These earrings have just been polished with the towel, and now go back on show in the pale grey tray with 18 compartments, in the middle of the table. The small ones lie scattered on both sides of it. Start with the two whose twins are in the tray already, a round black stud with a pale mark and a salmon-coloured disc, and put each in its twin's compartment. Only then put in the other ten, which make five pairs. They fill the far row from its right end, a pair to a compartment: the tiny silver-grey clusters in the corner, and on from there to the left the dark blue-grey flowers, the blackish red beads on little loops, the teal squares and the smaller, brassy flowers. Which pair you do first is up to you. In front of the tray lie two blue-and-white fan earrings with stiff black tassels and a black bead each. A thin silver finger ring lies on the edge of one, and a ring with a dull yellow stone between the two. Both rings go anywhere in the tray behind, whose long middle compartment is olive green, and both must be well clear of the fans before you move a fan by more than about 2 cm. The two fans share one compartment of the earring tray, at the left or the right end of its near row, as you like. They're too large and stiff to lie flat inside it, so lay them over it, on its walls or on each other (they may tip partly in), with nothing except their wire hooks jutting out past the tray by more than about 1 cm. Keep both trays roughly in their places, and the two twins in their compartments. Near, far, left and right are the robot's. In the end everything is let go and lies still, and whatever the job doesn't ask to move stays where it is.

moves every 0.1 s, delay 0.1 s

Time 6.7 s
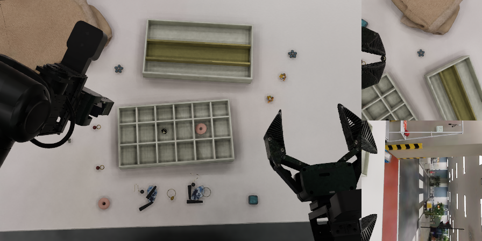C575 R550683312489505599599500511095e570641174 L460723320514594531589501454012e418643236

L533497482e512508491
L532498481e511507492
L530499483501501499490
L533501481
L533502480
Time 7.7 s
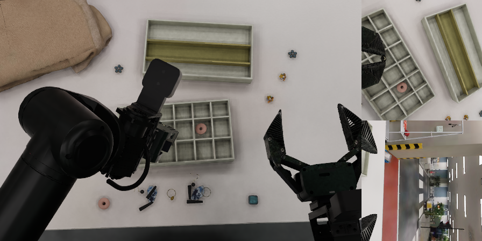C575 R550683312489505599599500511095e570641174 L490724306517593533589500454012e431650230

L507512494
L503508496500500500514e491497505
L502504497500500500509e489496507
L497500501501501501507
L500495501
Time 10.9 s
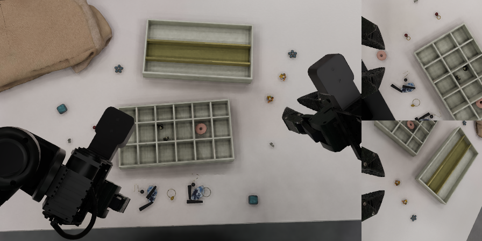C575 R552715315473586542580496560025e601638218 L464723273504600507589500454032e405640228

R501504507493496496500 L491504492498501502500
R501503506495497497500 L494503494498500501500
R500501505497497498500 L496502495
R501503503497498498500 L497503495
R502504503496498497500 L496504494498500501500e495495504
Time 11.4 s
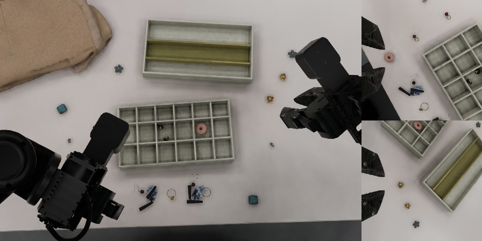C575 R551717316475592531576499565025e601637229 L461725270502600504589500454032e402637229

R501504503495497497500 L496504493e495495505
R499503504496497498500 L496503496
R500501504 L498502498
R501500503
hold
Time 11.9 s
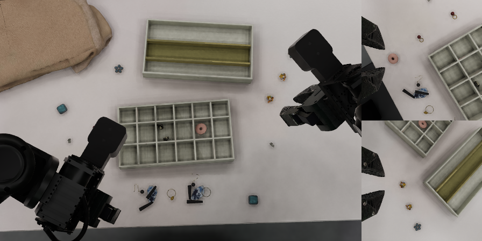C575 R552719317477594525573500568025e600635235 L459726269501600502589500454032e400636230

hold
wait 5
L501509503499500501500
L502518506
L503520506
L501518504
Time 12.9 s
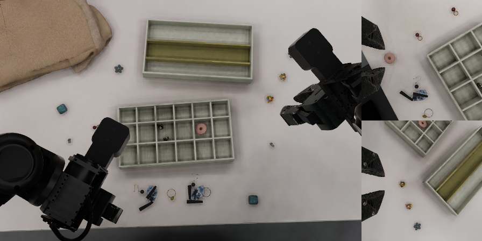C575 R552719317477594525573500568025e600635236 L460731269500600501589500454032e402637231

L501511502
L501505502
L501502502
L501501502
L501501502500501500481e499497506
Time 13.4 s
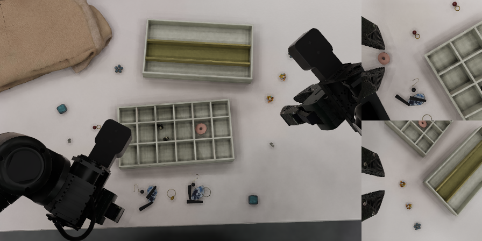C575 R552719317477594525573500568025e600635236 L460735270500600501589500454032e404638231

L501501502500501500481e499496506
L499500502500500500485
L497501500500500501493
L497494500500500501494
L497488500500500501494
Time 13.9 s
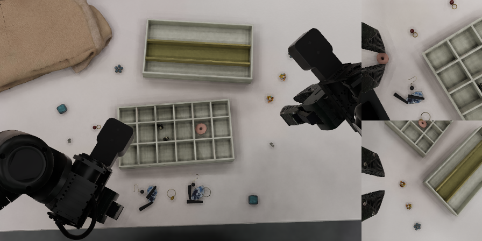C575 R552719317477594525573500568025e600635236 L461735270500600501588500453020e403637233

L499476502500500500504
L499467503
L500478505
L499492505
L499499502
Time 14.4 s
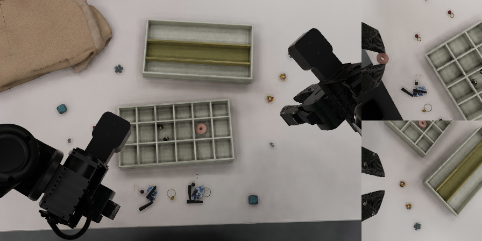C575 R552719317477594525573500568025e600635236 L461725270500600500588500453020e401635233

L499499502
L499499502
L499499502
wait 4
L507499505502500499500
L514497509503501497500
L524496514504502496500
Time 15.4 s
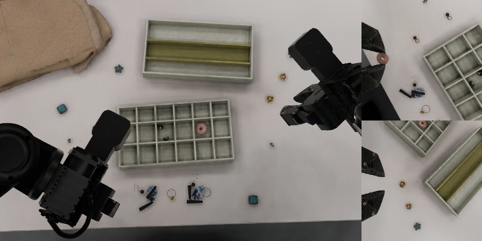C575 R552719317477594525573500568025e600635236 L461725271501600502588500453020e402635233

L527495517505502496500
L530495518506503496500
L529496517506503496500
L531496517505502495500
L530497517505502496500
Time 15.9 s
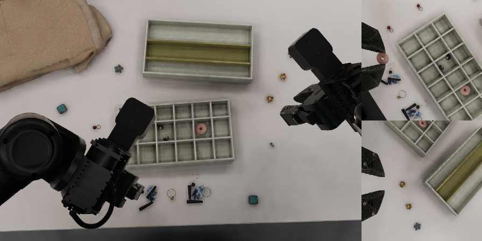C575 R552719317477594525573500568025e600635236 L474723281507599512586500450020e407638237

L529497517505503496500
L530498516505503496500
L528498518505502496500
L529498517505502496500
L529499518505502496500
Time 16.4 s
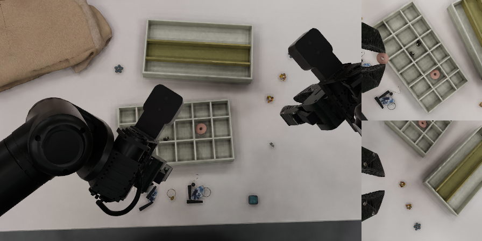C575 R552719317477594525573500568025e600635236 L487721290514597521584499446020e414639241

L530500516505503496500
L529501517505503496500
L529502516505503496500
L528504517505502496500
L528507516505502496500
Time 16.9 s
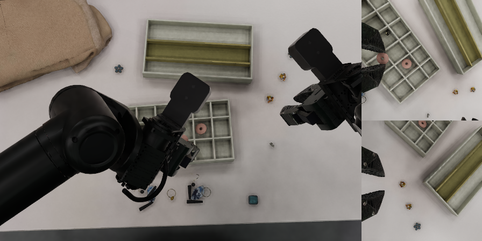C575 R552719317477594525573500568025e600635236 L500722300521593529582499443020e421640245

L523510513505503497500
L519511509505503497500
L512511505504502497500
L507510501503502498500
L503507498501501499514
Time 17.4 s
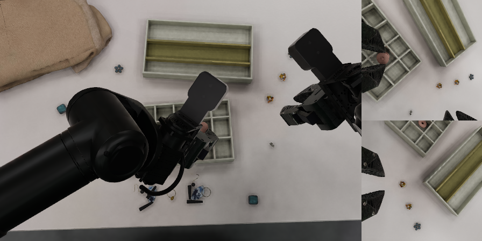C575 R552719317477594525573500568025e600635236 L509726307527589537580500440020e425640247

L500506497500500500509
L500500498500500500507
L500497497
L501485498
L500475499
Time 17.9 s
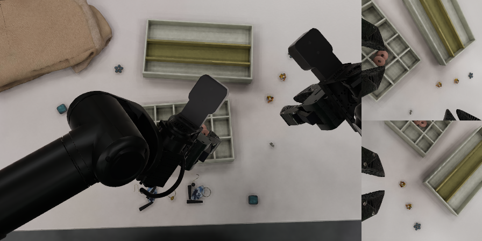C575 R552719317477594525573500568025e600635236 L509726306528589537580501439029e425641246

L502481501
L501493502
hold
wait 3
R496504504 L494500504499500500500
R493508509 L487499509
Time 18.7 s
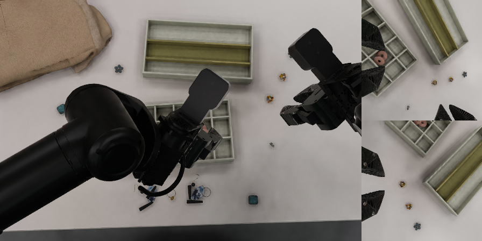C575 R552719317477594525573500568025e599636236 L509720306528589537579500439029e423640247

R490514513 L477498517499500501500
R489518515 L474498519498500502500
R489521513 L472499521
R490522512 L473499521499499501500
R493519509 L471500520499499502500
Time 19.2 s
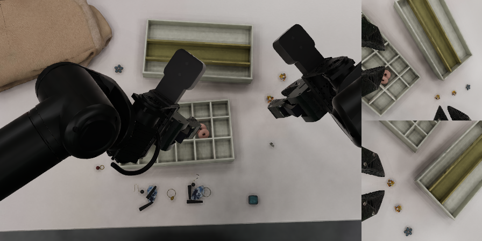C575 R547728323477594525573500568025e593637241 L498720313527590534579499439029e418636250

R495514506 L472500520499500502500
R496508504 L472501521499500502500
R498505502 L471502520499500502500
R498503501 L472502520499500502500
L471503520498499502500
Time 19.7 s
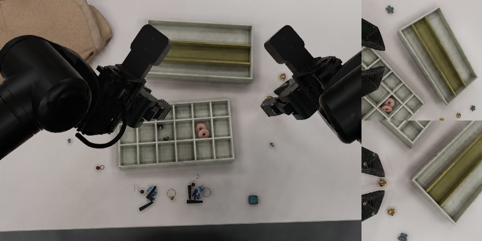C575 R545733325477594525573500568025e589638243 L485720321525592531579499439029e413630254

R499501501500500500481 L472503520
R500500501500500500481 L472504520499500502500
R500500501500500500486 L472506519499500502500
R500499500500500500493 L473506520499500502500
R500499500501500500493 L483503513
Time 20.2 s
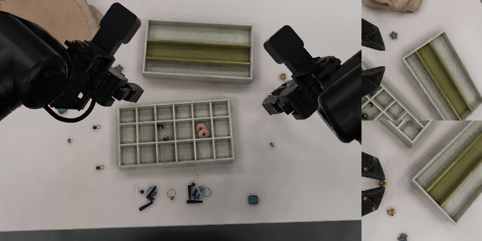C575 R545734325477594525574500568014e589638243 L471723330523593528579499439029e411625257

R499493500501500501493 L486503512499499502500
R501490499 L487506511
R503490500 L488505511
R502490500 L494504507
R501489499 L498502505
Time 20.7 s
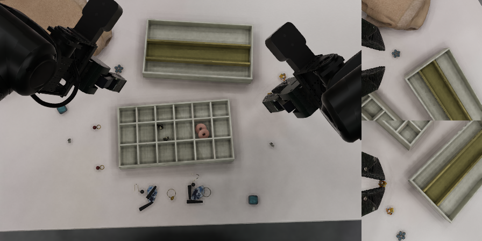C575 R545730325476594525573500568014e590638243 L464725335521594527580500440029e412623260

R501488500 L498502503499501500500
R502490501 L499502503
R502491501 L499501504e505503500
R502491501 L500501503
R501491502 L501502500
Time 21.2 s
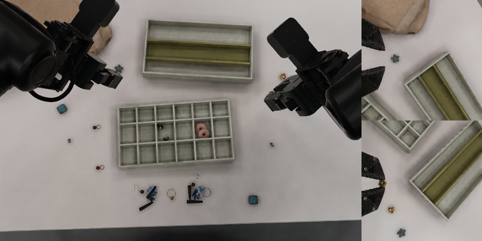C575 R545726325476594525573500568014e591637243 L462726337521594527579500439029e413623261

R501491501 L500503500
R501494501 L500502501
R502497502
R502499501 L502501500
R502499501 L502500500
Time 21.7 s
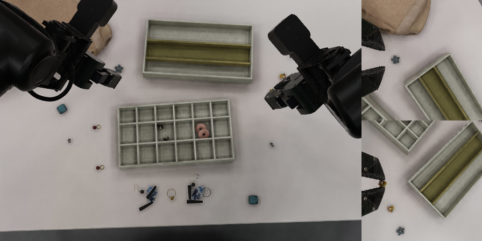C575 R545723325476594525573500568014e592637243 L461727337521594526579499439029e413623261

R502499501 L502500500
R502499501
R501499501
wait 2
R492498499 L501501501
R483497498500499500490 L502502502
R470496497501497502490 L503503503
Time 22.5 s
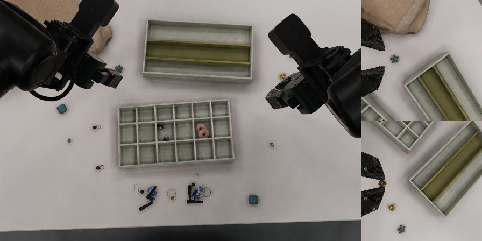C575 R544723325477594525574500568014e591637243 L462727337521594526579499439029e414623261

R465496496502497502490 L503504503
R463497494501497502490 L503505503
R461499491501497502490 L503505503
R462499493501497502490 L503505503
R461499492501497502490 L502505503
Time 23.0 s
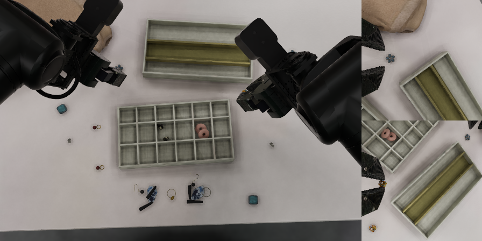C575 R529720323474593527571500571014e585640243 L463729339521594526579499439029e417624262

R463499493501497501490 L502506502
R462499492501497502490 L502506502500499501500
R462499492501497502490 L502506502
R462500493501497502490e485503505 L502506503
R461501492500497502490e485502506 L501506502
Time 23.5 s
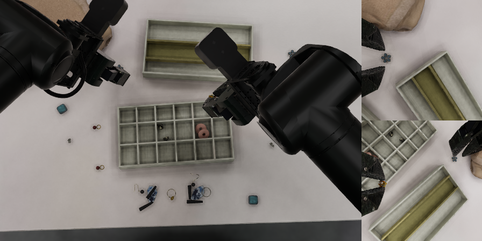C575 R512720320470591528568500573014e576643244 L465732340520594526580500440029e421625263

R465500495501497501490 L501506502
R463501495501497502490 L501505501
R463503494501497502490 L501504501
R464505494501497502490 L501503501
R463506494501497502490 L500503501
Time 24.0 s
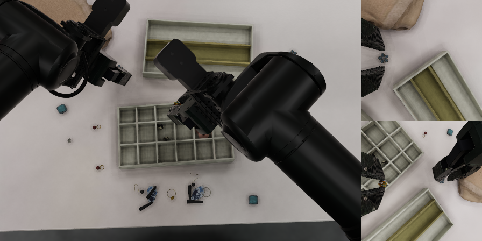C575 R495720317467590528565500576014e568644245 L465734341520594526580500440029e423625264

R469510494501497501490 L500503501
R474511495501497501490e492498507
R485512496e499497507 L500501500500500500480
R494510500501498500490 L500500500500500500480
R500507500501499500514 L500500499500500500485
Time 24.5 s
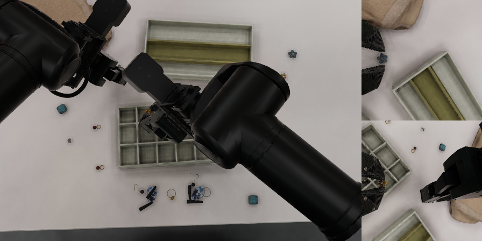C575 R483725315463589528561500579014e563644247 L465735341520594527580500440021e424625264

R500505498500499500509 L499501499500500500493
R501500499500500500507 L499494499500500500493
R500497498 L498488499500500500493
R500484499e506496507 L500475500
R499475498e507494509 L500466502
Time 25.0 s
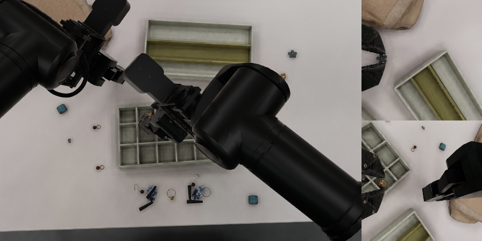C575 R483724314463588528561500579021e564644247 L465732340520594526580500439016e422625264

R501481504 L501475505
R500493503 L500490504
hold
hold
hold
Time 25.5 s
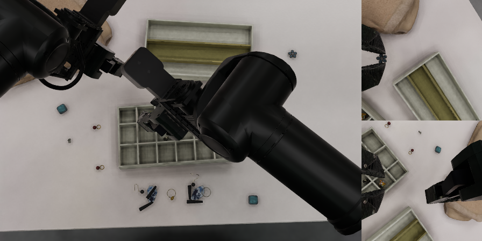C575 R483719315463588529561500579021e566643249 L465725341521594527579500439016e418623264

hold
R508500497499500499500 L507498496
R516500494499501499500 L515496491501502499490
R526500492499502499500 L525496485501503498490
R532502488498503498500 L527496482501503498490
R535502488498503498500 L530496481501503498490
R534502488498502499500e529496490 L530496481502503498490
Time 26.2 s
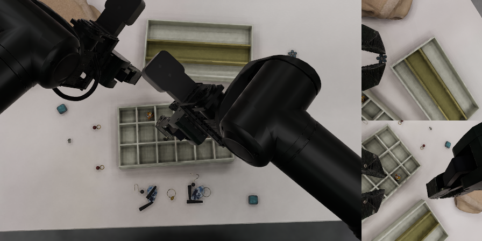C575 R494718312465590528563500578021e573643246 L474723336523593528578500437016e418625262

R535503488499502499500e530495491 L531497480501504498490
R537503490499503497500 L532498479501504497490
R535503488498503498500 L532498481501503497490
R533502488498503499500 L531499480501503498504
R535503488499503498500 L532500480502504498500
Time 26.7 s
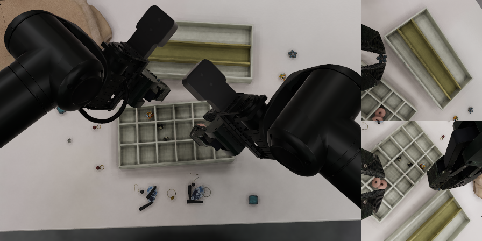C575 R510719307469591527566500575021e585641241 L489721328527592529574500433016e420629259

R534504487499502498500e527490488 L532501479501504498490
R535505487498502498500e527488490 L531505479501503498490
R538505489498502498500 L531507480501503498490e513514490
R535504489498503498500 L525511482501504498490
R535505488499503498500 L522512485501504497490
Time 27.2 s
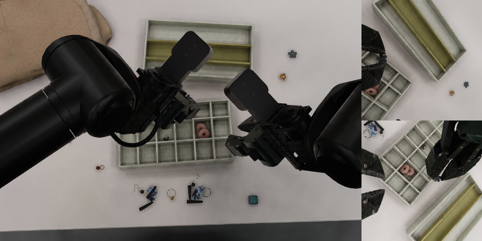C575 R527720303472592526569500572021e597637235 L503723320531590531570500429016e424634256

R533506488499502498500 L512512491501503498490
R535507486498502498500 L507512493
R532507489498503498500 L503508497500501500514
R529508490498503498500 L503504498500501500509
R517506493 L502501499500500500507
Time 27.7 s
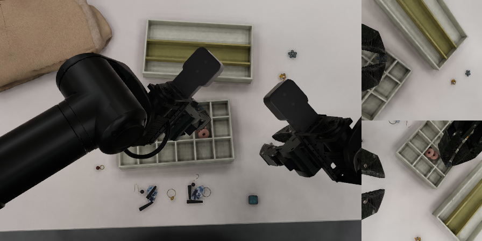C575 R543722299476593526572500569021e607632229 L507727317534589531568500427020e426636254

R514507494 L501497499
R514508496 L502494499
R512507496499501499500 L501496500
R506505496 L500494501
R501502498 L500491500
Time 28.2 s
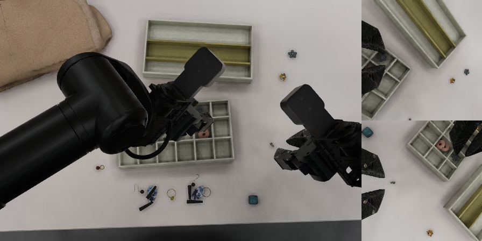C575 R549724297477594525573500568021e610629227 L508726316534589531568500427024e426636254

L501489501
L500490502
L500491503
L500491502
L500491502
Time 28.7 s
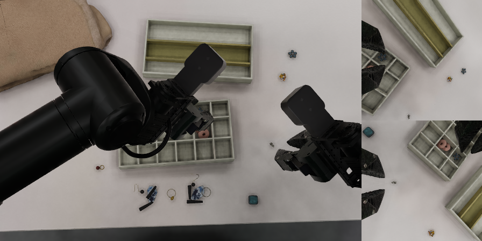C575 R549725297477594525573500568021e610629227 L508722316534589530568499427024e425635254

L500494502
L500497502
hold
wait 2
R495508505 L491499500500502500500
R490517509 L482498499500503501500
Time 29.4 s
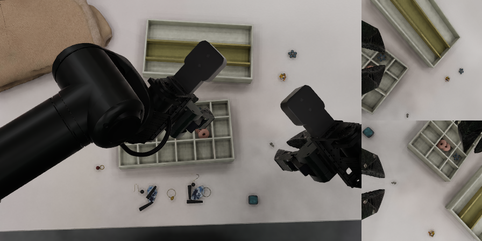C575 R549725297477594525573500568021e609630227 L508720316534589530568499426024e424635254

R488520509 L472499499500504502496
R491518508 L470499496499506502500
R495512506 L466500497499506502500
R497506503 L466499497500505502500
R498502502 L466500497500505502500
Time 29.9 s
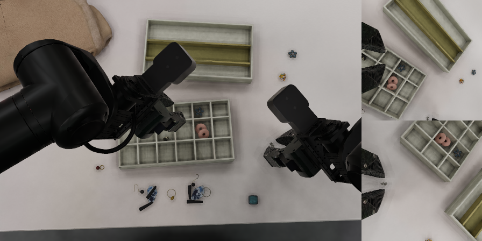C575 R545734300477594525574500568021e604634230 L494720314534590526561500421021e413630254

L467501496499505502500
R499500501500500500478 L466501496499505502500
R500500501500500500478 L467501496499506502500
R500499501500500500485 L466503496499506502500
R501498501 L466503497500505502500
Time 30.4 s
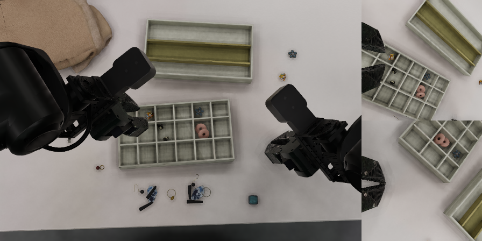C575 R545734300477594525574500568004e604634230 L477720312534592521553499416021e401623251

R501492500 L466504496499505503500
R500485501 L467504495499505502500
R502476502 L469504496499505502500e485492490
R502472501 L470506496499504502500
R502476502 L481505496499503501500
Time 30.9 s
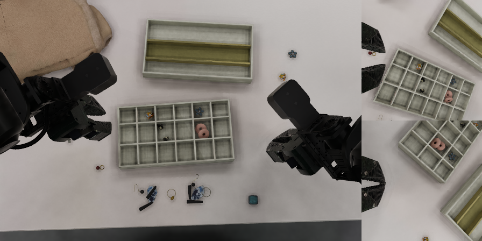C575 R545727300477594524574501568004e605633230 L461721310533593517546500411021e393617248

R502488501 L482506496499503501500
R502497500 L485505497499503501500
L485505498499502501500
L489505498500502501500
L491504499
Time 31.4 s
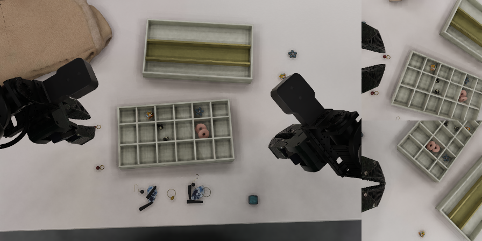C575 R545723301477594525574500568004e606632230 L454723308532594514542500409021e390615246

L493503498499502501500
L493504499
L493505500
L492505499500501501500
L494504498
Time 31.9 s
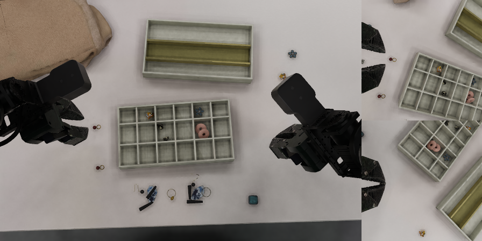C575 R545723301477594525574500568004e606632230 L450725308532594514540500408021e389615245

L497503497
Re503496503 L499502498
Re503496503 L499502498
R502499503 L499502498
R500499502 L499502498
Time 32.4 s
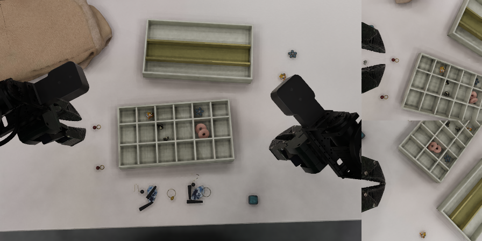C575 R545723300477594525573500568004e607631231 L449725308531594513539500408021e389615245

L499501498
hold
hold
hold
hold
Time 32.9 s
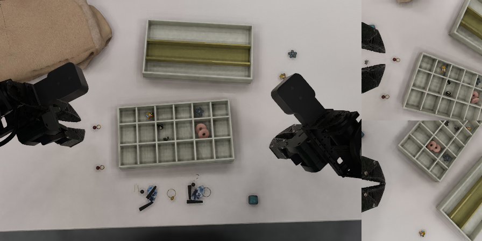C575 R545723301477594525574500568004e607631231 L449726308531594513539500408021e389615245

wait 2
R495498504 L503503501500502500500
R489497508 L506505502
R479494514501500501496 L509509503500503499500
R475493516 L510510504500503499500
R473494518 L507513503499503500500
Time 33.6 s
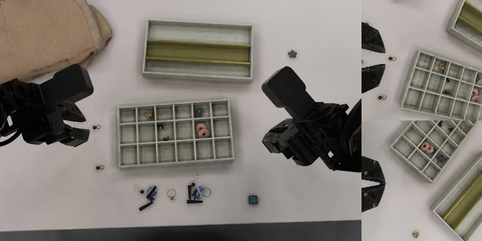C575 R541721304478594525574499567004e603633235 L451728308532594512536500407021e391616246

R472495518501499502496 L508513502500503500500
R472496519e483504520 L505511502500502500500
R474498518 L504508501500502500500
R474501519 L503506501
R474505518501500501496 L503505501
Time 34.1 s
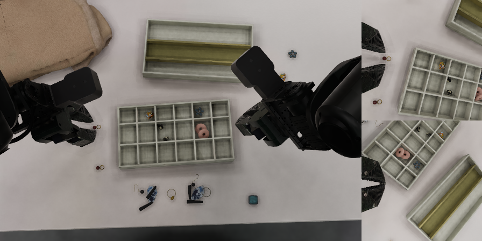C575 R528720312476594526573500568004e594636243 L453733309533594510532499405021e395619248

R479510513 L502503501
R484513509501500501496
R491512504 L501501500500500500479
R494510500e499498504 L501501500500500500479
R497505500500500500514e502497503 L501500500500500500486
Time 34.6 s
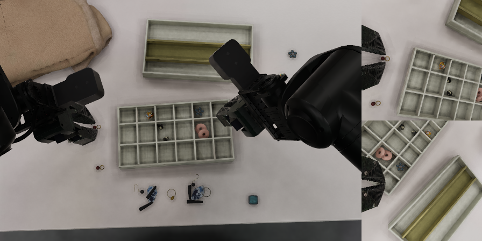C575 R520725317475593527574500568004e587638247 L454734309533594510532499405010e395619249

R502502501500500500510 L501500500500500500494
R502497501501500500508 L500493500500500500494
R502495500 L500487500500500500494
R500484499 L499474502
R501475499 L499465504
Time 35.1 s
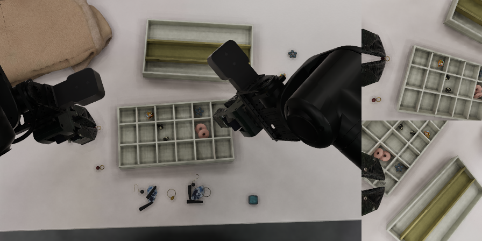C575 R520724317475593528574500568013e588637248 L454732308532594509531499405007e394618248

R500481501 L500475505
R500493501 L501489504
L499498501
L499499501
L498499502
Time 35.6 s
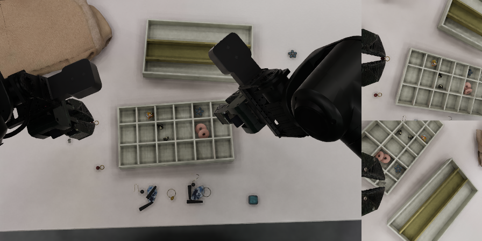C575 R520719317475593528574500568013e588636248 L454724309533594510531499405007e392615248

L498499502
L499499502
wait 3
R507500503 L509498501500499500494
R514500506 L518496502500497500494
R523500511499500499511 L531494502501497499494
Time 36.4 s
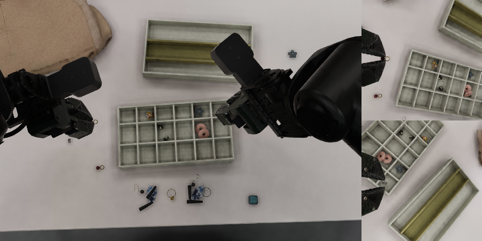C575 R521719317474593528573500568013e590636248 L455724310532594510533499406007e393615249

R528500512499500499511 L535494502501496499494
R530499515500500499509 L538496500500496498494
R531500513 L538496501500496498494
R530501513 L537497501500496499494
R531502512500501498500 L537498501500496499494
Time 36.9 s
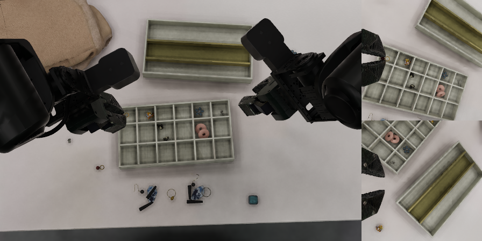C575 R534719322474593526573501568023e596630250 L471721312532594514541500409007e401620253

R530503512 L537500501500496499494
R529502513 L536501501500496499494
R529504513 L537504501499496499494
R530505514500500498500 L536506501499495499494e532519500
R527507513 L530511500500495499494e528519496
